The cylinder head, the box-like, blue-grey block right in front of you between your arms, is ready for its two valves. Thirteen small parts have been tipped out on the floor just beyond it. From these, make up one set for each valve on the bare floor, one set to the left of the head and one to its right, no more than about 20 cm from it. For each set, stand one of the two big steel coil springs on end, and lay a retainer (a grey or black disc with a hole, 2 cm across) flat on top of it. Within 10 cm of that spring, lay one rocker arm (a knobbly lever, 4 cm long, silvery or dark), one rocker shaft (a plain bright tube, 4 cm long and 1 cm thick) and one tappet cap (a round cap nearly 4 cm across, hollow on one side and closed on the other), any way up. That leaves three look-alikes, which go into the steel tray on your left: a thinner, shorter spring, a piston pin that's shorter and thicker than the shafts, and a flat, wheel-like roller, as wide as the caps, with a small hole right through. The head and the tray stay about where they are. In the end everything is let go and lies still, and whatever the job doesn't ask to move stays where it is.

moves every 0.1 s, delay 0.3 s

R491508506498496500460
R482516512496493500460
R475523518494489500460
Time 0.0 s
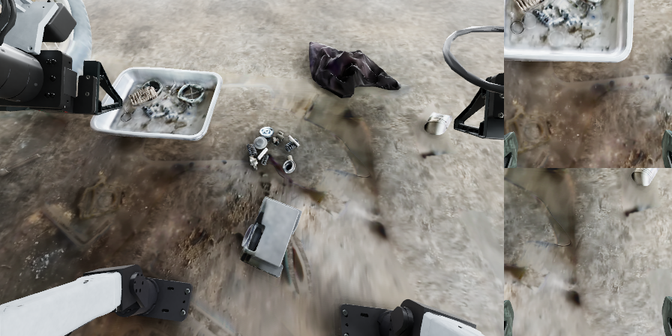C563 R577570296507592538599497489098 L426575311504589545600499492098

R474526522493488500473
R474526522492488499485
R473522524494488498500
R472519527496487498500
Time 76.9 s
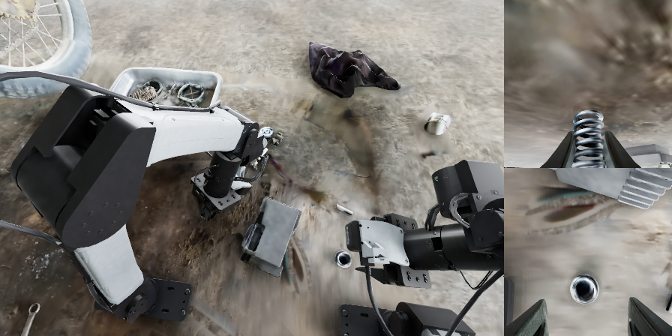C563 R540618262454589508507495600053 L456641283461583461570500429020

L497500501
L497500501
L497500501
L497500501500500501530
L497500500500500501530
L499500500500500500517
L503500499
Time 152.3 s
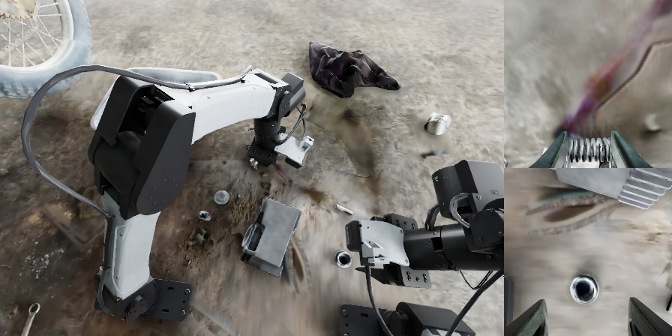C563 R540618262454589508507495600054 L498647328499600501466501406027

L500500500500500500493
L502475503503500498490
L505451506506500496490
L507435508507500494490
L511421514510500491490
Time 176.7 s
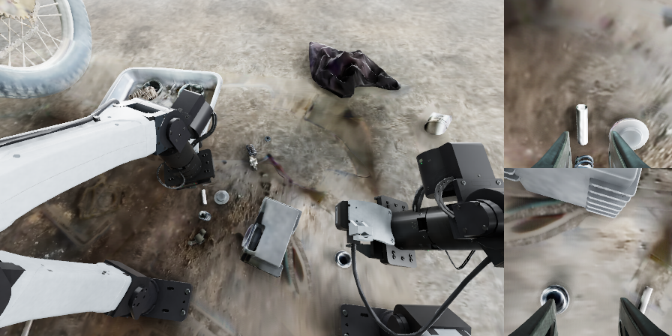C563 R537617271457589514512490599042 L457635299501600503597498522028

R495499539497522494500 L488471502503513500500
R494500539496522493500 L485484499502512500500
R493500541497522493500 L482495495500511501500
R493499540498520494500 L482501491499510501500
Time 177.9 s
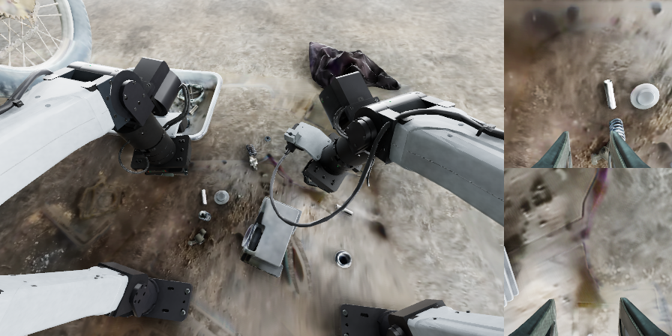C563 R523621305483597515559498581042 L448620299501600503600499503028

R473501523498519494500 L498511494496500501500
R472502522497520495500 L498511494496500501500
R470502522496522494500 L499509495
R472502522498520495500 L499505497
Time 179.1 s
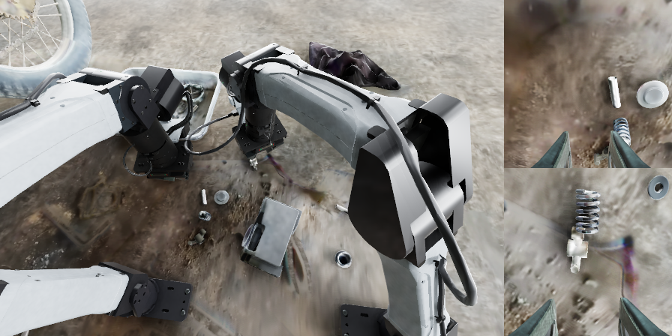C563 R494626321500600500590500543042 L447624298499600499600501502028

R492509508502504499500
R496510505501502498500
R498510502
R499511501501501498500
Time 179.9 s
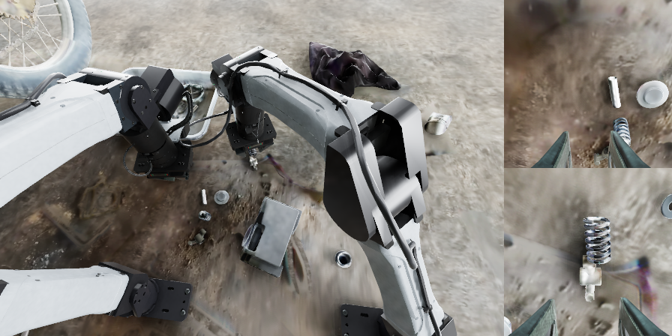C563 R490630324500600498594501534042 L447624298499600499600501502028

R502516497499500497500
R502515498499500497500
R502511498499500497500
R502510498499500497500
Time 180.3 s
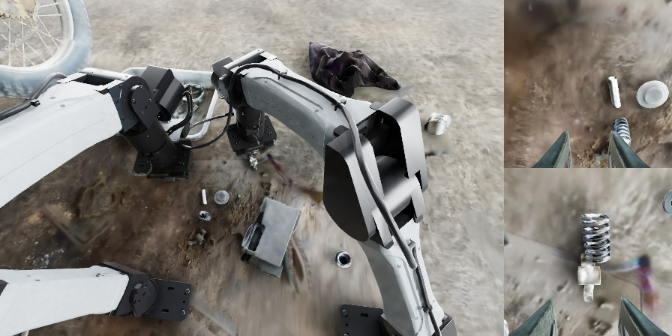C563 R490631324501600497594500534042 L447624298499600499600501502028

R501510498499500497500
R501510498499500497500
R501509499
R502506499
R502503500
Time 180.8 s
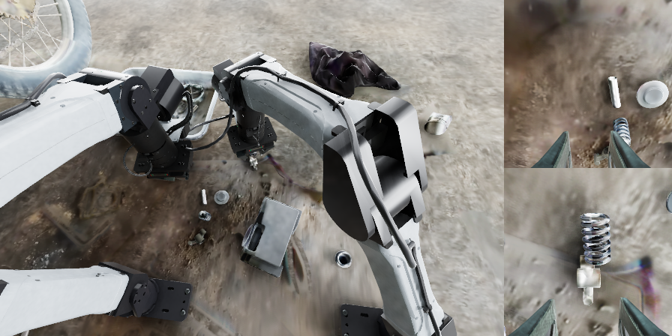C563 R490633324501600497594500534042 L447624298499600499600501502028

hold
hold
hold
hold
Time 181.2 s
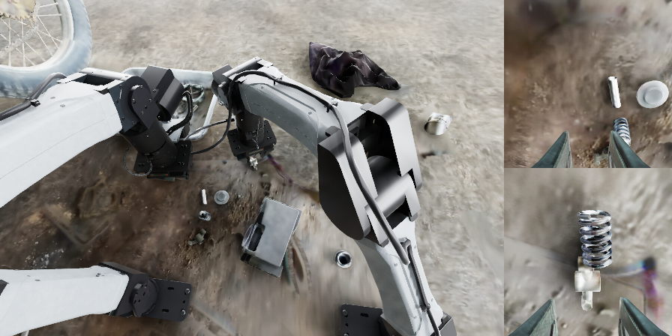C563 R491635323503600496594498534042 L447624298499600499600501502028

hold
R499505500
R499510500501499500500
R500513499
R501509498
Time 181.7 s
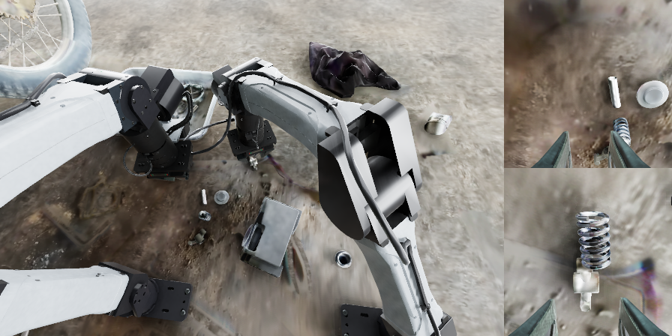C563 R491635323503600496594498534042 L447624298499600499600501502028

R500507499
R500507501
R500509500
R501508499
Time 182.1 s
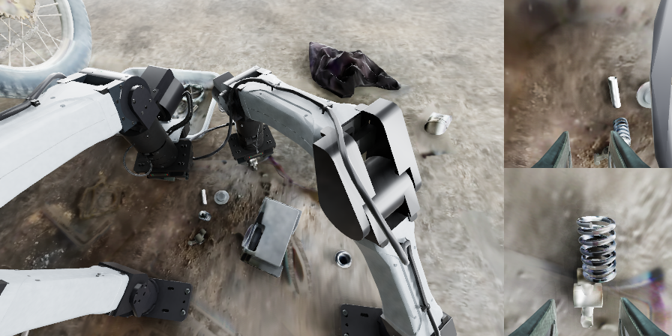C563 R491639323503600497594498534042 L447624298499600499600501502028

R501509498
R501509499
R501507499
R501505499
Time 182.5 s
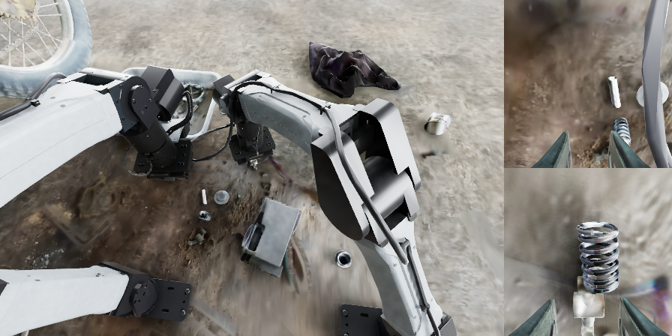C563 R490640323503600498594498534042 L447624298499600499600501502028

R501503499
hold
hold
hold
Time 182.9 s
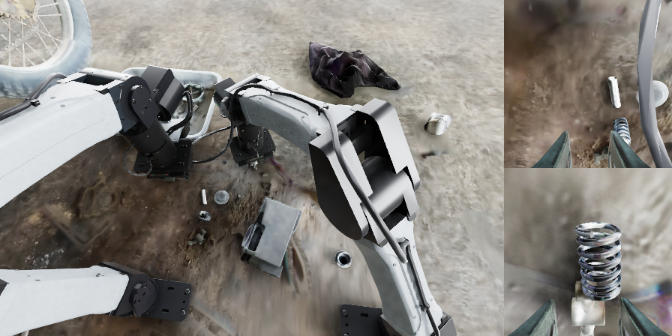C563 R491642323503600497594498534042 L447624298499600499600501502028

hold
R500501500499499499464
R500501500500499499464
R499499501500499500485
R499499501500499500488
R499499501500499500488
R499499501500499500488
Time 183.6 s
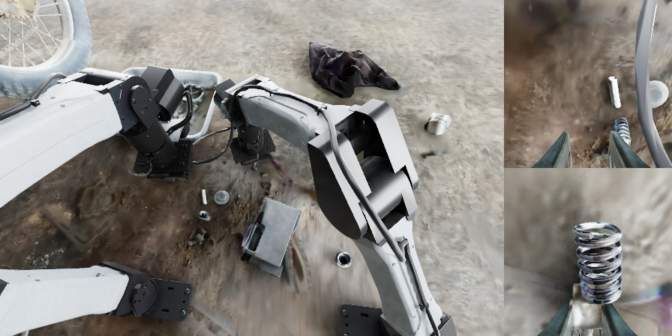C563 R491643323504600497594497534019 L447624298499600499600501502028

R496477505503500502490
R494455509506500504490
R493446509507500505490
R494444508507500505490
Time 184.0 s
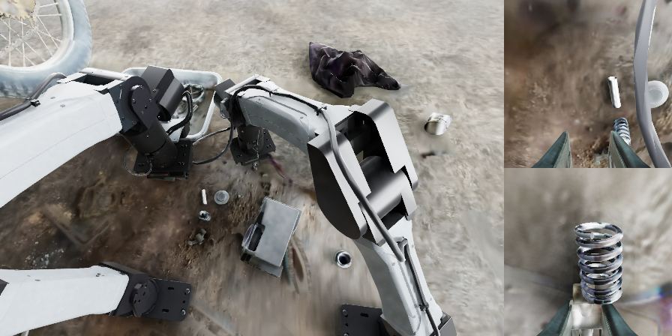C563 R491643323504600497594497535019 L447624298499600499600501502028

R496443506507500505490
R495440507509500507490
R496457505507500506490
R498472503505500504490
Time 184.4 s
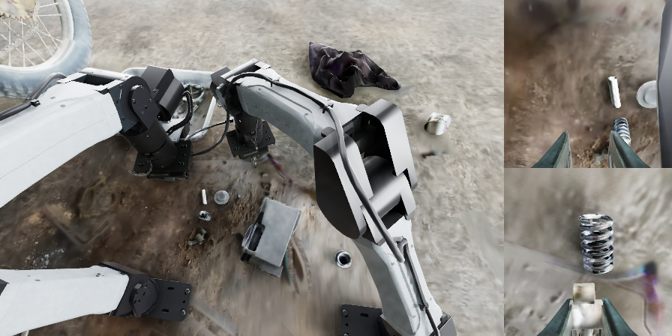C563 R490635323505600496594497535019 L447624298499600499600501502028

R499484501503500502490
R500488500
R500491499501500501490
R501494498
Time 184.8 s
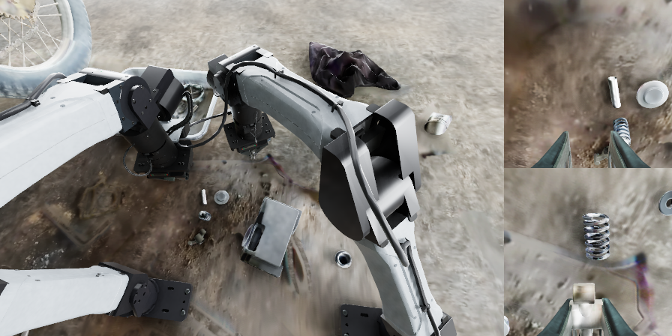C563 R490629324503600498594498535019 L447624298499600499600501502028

R501495498
R501497498500500500490
R502500496
R502503496499500499490
R503503496
R502501497
R502501497
R502501497
R502501497
R502501497
R501500498
R501499499
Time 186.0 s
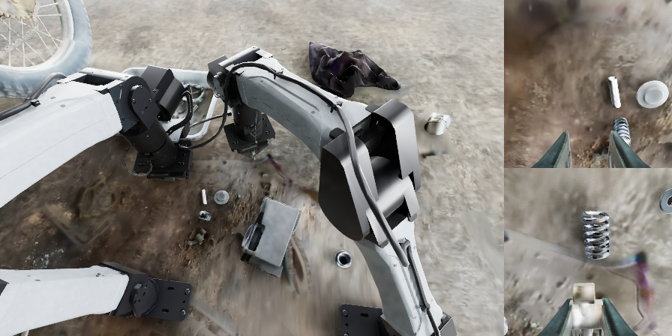C563 R490630324504600498594497535019 L447624298499600499600501502028

hold
R500498500
R499496501
R499496502
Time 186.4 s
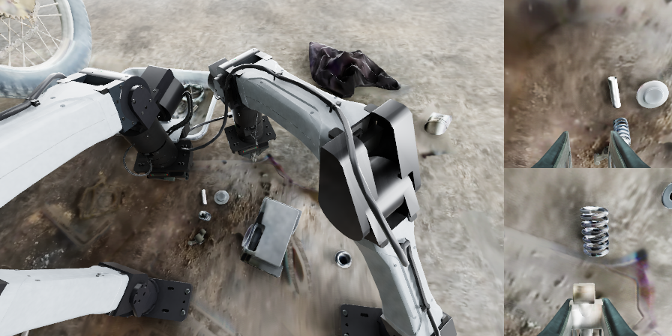C563 R491631323505600496593497535019 L447624298499600499600501502028

R499496502
R499496501
R499496501
R499496501
R499496501
R499496501
R499497501
R499497501
R500497501
R499497501
R499497501
R500497501
R500497501
R500497501
R510488496503498502490
R521480491505496504490
R533483482504493502490
R538493478501491501490
R542506476498490498490
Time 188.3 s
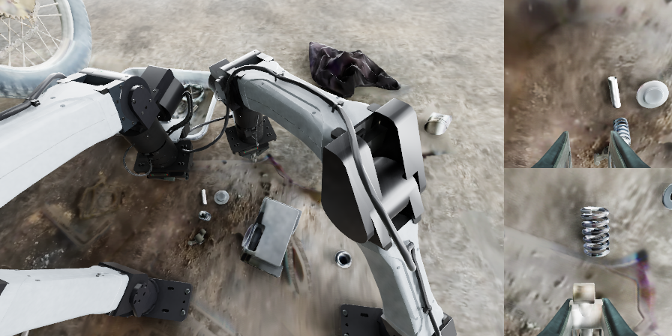C563 R491630322503600499593497536019 L447624298499600499600501502028

R543515473496489497490
R542515472497488497490
R541511473498488498490
R541509474498488498490
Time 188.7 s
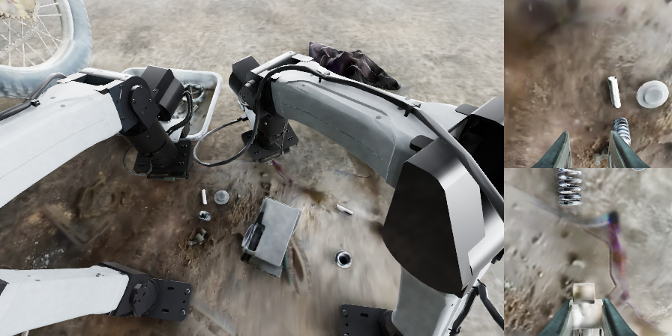C563 R502625315501600504590498544019 L447624298499600499600501502028

R541509474498488498490
R540511473498488498490
R540514473497488498490
R539516473497488498490
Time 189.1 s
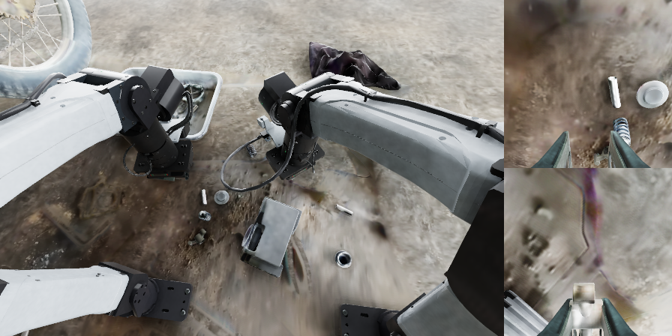C563 R514626307502600504584497554019 L447624298499600499600501502028

R536517475497488498490
R524514481497491498490
R516518486497492499490
R512523489497494499490
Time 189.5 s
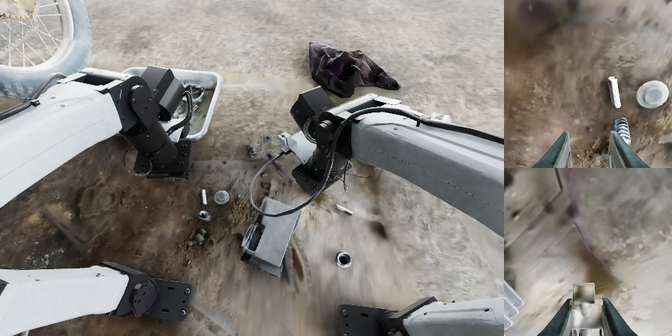C563 R527629299502600505578495562019 L447624298499600499600501502028

R514526488495495498490
R512523488495497498490
R509520490495498499490
R508520490493499498490
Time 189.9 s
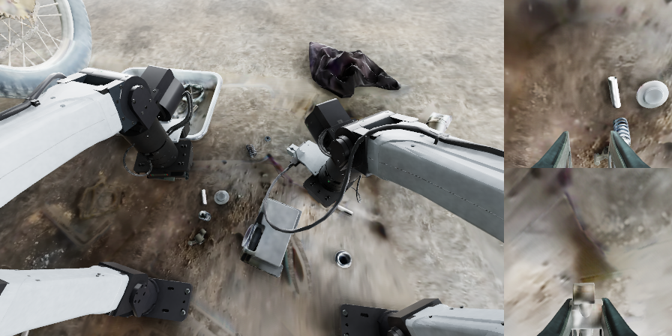C563 R531632296502600506573494568019 L447624298499600499600501502028

R507520491493500498490
R506522491493500498490
R507524489492501498490
R507525487491501498490
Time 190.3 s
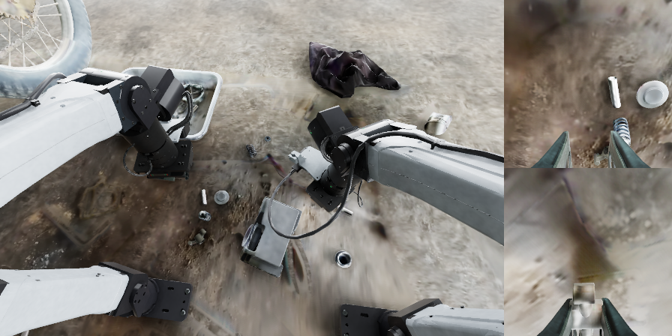C563 R532635296503600506571494570019 L447624298499600499600501502028

R507523488491501498490
R507519489492501498490
R506517490493501498490
R506516491493501499490
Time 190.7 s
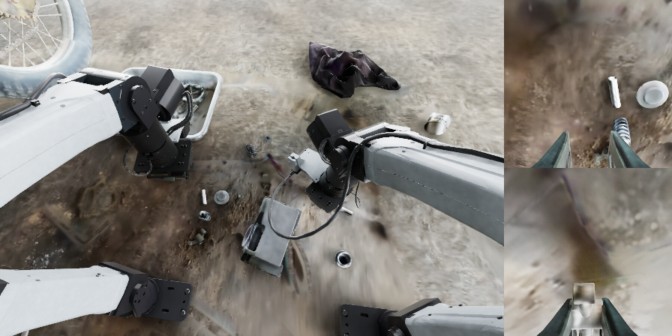C563 R532637295503600505571494570019 L447624298499600499600501502028

R506516491493501499490
R506516490493501499490
R504512491495501499490
R502506495497500500519
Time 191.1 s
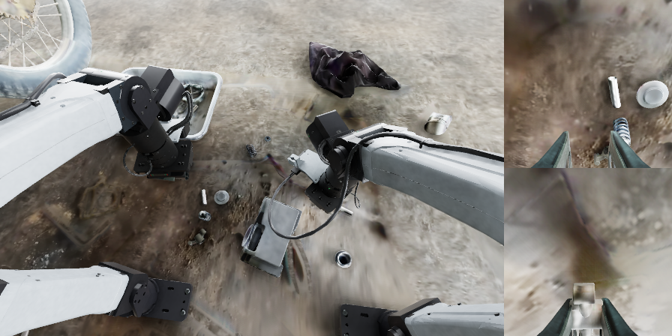C563 R533638295504600504571495570019 L447624298499600499600501502028

R500502499499500500519
R500501499499500500514
hold
hold
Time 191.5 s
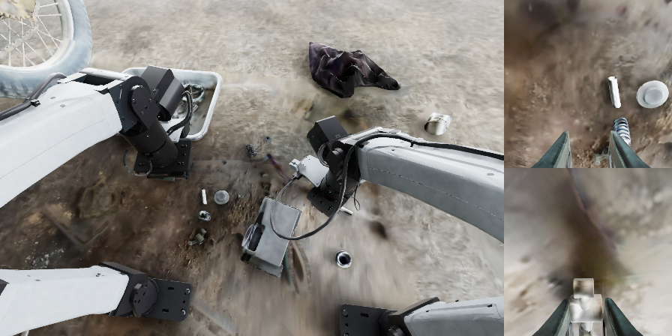C563 R534642293505600499571497570029 L447624298499600499600501502028

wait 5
R497477506504500502500
R495454512507500503500
R487439520513502507509
R478433528519503512509
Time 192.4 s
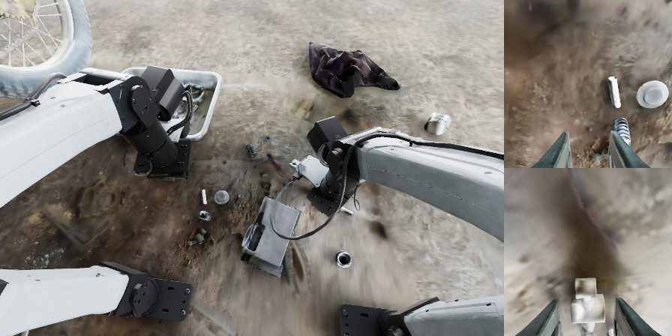C563 R535642293506600498571497570036 L447624298499600499600501502028

R471454525518505514500
R467475522516506515500
R463494523514507515500
R463504520511508513500
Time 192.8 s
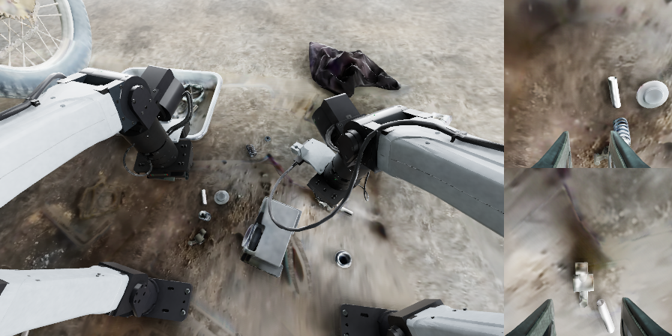C563 R532627297500600508573495569044 L447624298499600499600501502028

R475508509505507509500
R475507511505507509500
R472505517509508510500
R477503512508506508500
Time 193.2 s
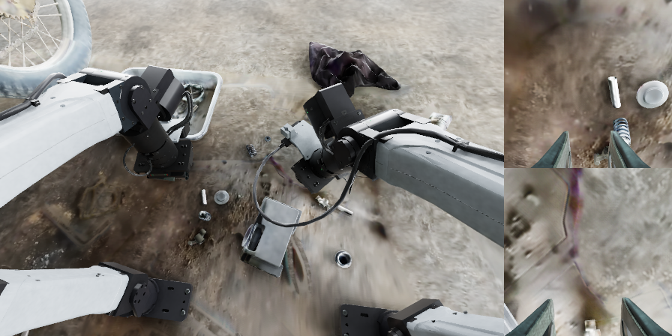C563 R521625306486596526577494564044 L447624298499600499600501502028

R477504511507507508500
R475503517510508509500
R479503513508507506500
R480505512508507506500
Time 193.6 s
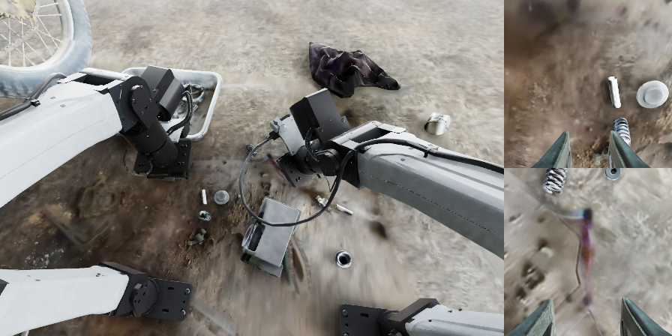C563 R512625313477590537581496559044 L447624298499600499600501502028

R477504518512509507500
R482504514509508505500
R484508511507508504500
R484506514509508505500
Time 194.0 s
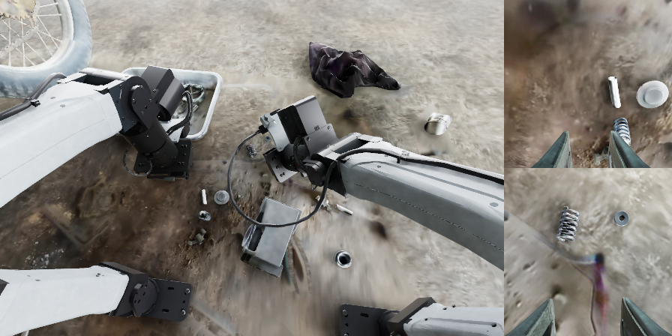C563 R503625319470581550583497555044 L447624298499600499600501502028

R484505514509508505500
R489510509507507503500
R492511508506507502500
R494512506505506502500
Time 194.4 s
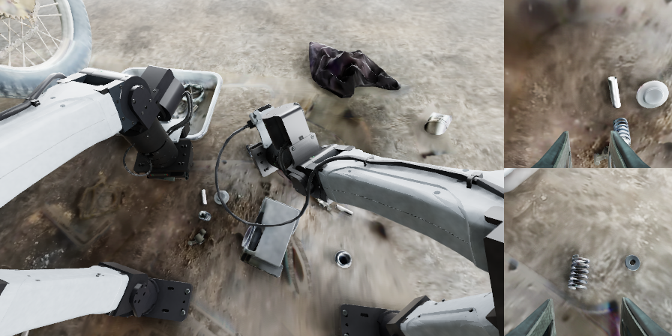C563 R496625325466571561586498551044 L447624298499600499600501502028

R497510503503505501500
R499509501502505500500
R499508500502504500500
R499509500502503500500
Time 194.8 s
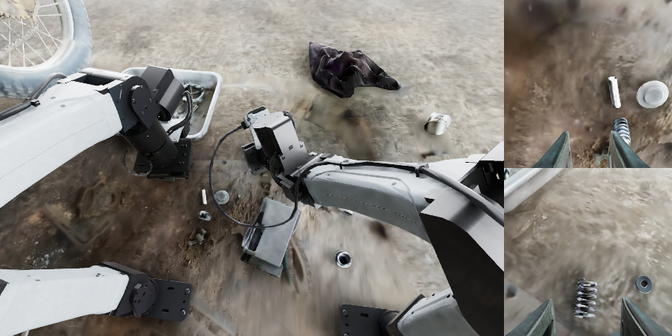C563 R492628329466565568588498547044 L447624298499600499600501502028

R500511498
R500511498
R500509498
R500507498
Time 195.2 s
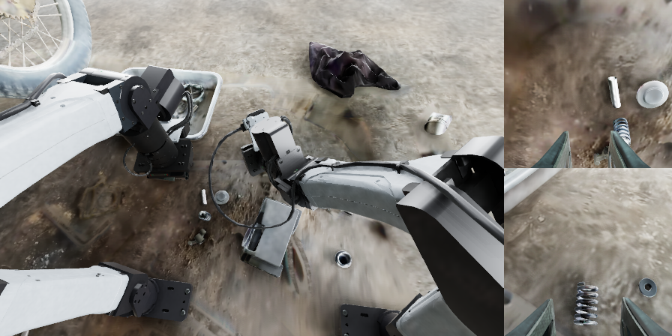C563 R491630330466563570589497546044 L447624298499600499600501502028

R501505497
R501503497
R500502498
R500501498
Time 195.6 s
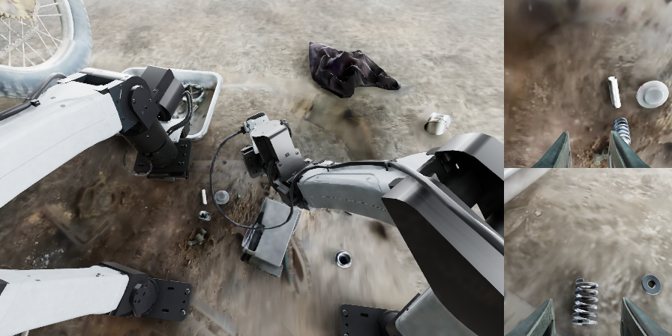C563 R491633330467564570589497545044 L447624298499600499600501502028

hold
hold
hold
hold
